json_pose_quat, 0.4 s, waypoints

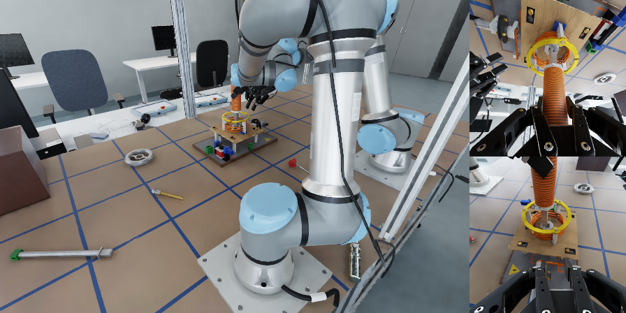R 605 -129 151, -10 64 -76, 98 18 2, 34. L 560 0 255, 69 20 -70, -29 96 -1, 45. Camera -235 641 579, 66 -52 -54, -63 -78 -1
{"right": {"position": [0.605, -0.129, 0.151], "rotation": [0.259, -0.597, -0.725, -0.227], "gripper": 0.034}, "left": {"position": [0.560, 0.000, 0.255], "rotation": [0.386, -0.139, 0.911, 0.051], "gripper": 0.045}}

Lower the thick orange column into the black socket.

{"left": {"position": [0.561, -0.001, 0.258], "rotation": [0.390, -0.139, 0.909, 0.051], "gripper": 0.005}}
